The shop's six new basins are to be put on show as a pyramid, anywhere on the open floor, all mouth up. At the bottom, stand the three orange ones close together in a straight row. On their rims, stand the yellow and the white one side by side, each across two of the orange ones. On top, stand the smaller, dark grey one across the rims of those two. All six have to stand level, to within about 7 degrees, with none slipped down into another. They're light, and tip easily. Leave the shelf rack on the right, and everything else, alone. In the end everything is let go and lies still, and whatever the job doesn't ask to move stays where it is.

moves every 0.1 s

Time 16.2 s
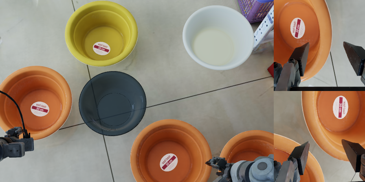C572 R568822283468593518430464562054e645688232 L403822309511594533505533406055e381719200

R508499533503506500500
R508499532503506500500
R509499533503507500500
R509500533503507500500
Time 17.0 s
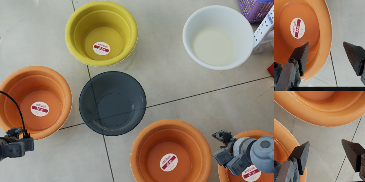C572 R574822307473591530442460571054e643696233 L403822309511594533505533406055e381719200

R510500533504507500500
R509500532503508500500
R509499533503508500500e495519499
R509498533504507500500e494519499
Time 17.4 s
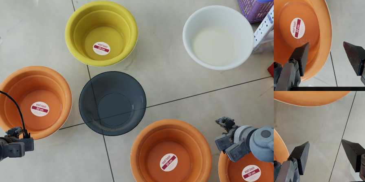C572 R577822320477590537450456575054e641702234 L403822309511594533505533406055e381719200

R510500531504508500500
R510501530503508500500
R509499532503507500500
R510498533504507500500
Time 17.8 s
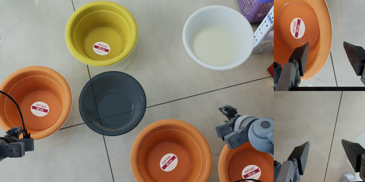C572 R581822333482588544458453578054e638710236 L403822309511594533505533406055e381719200

R510499533504508500500
R509500532503508500500
R509499532503507500500
R510498533504507499500
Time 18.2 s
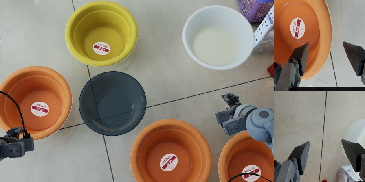C572 R585822345487586549466450579054e635716239 L403822309511594533505533406055e381719200

R511499533504507499500
R509499532503506500500
R511499531503506500500
R511498532503507500500
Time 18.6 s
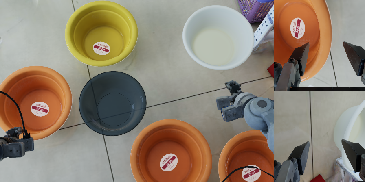C572 R588822357492584554473446580054e631722243 L403822309511594533505533406055e381719200

R510499531503506500500
R509499530503505500500
R509499525502505500500
R507499521501504500500
